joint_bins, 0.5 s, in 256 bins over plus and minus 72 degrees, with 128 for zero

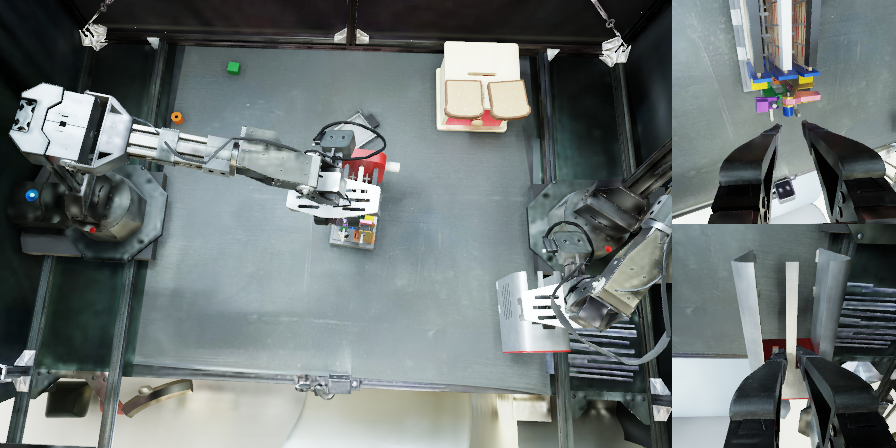R joints 55 -25 40 0 74 144, -188 -345 158, 0 0 -100, 5 -100 0, 7. L joints -4 14 -2 2 63 -91, -37 -5 163, 0 -26 -97, -9 -96 26, 17. Camera -277 1 1035, 26 2 -97, 4 -100 -1

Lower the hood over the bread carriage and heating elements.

126 127 118 128 139 126 0 125 125 124 132 138 130 69
